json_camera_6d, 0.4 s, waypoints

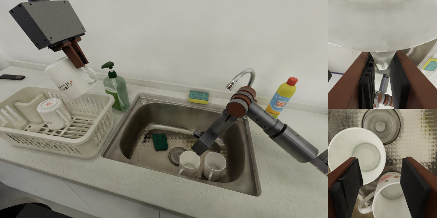R 153 163 675, -20 58 79, 68 -50 54, 35. L -239 -135 445, 36 78 51, 16 -59 79, 12. Base. Head 15 42. Camera 536, 0 -74 -68
{"right": {"position": [0.153, 0.163, 0.675], "rotation": [-0.707, -0.643, 0.293, 0.677, -0.498, 0.542], "gripper": 0.035}, "left": {"position": [-0.239, -0.135, 0.445], "rotation": [-0.921, 0.205, 0.333, 0.157, -0.587, 0.795], "gripper": 0.012}, "base": [0.000, 0.000, 0.000], "head": [0.261, 0.733]}

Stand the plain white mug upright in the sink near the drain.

{"right": {"position": [0.153, 0.162, 0.676], "rotation": [-0.702, -0.645, 0.301, 0.681, -0.488, 0.545], "gripper": 0.036}, "left": {"position": [-0.149, -0.130, 0.409], "rotation": [-0.561, 0.434, 0.705, 0.478, -0.525, 0.704], "gripper": 0.000}, "base": [0.000, 0.000, -0.001], "head": [0.259, 0.729]}
